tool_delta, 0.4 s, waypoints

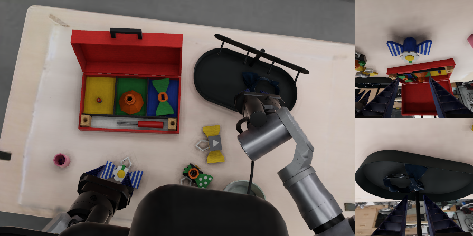R 206 1155 284, 5 89 46, -99 0 11, 33. L -156 1116 68, 15 85 50, -96 0 29, 60. Camera 1222, 0 98 18, 100 0 0

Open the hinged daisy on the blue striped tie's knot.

R500500500500500500501 L509498498500500501499
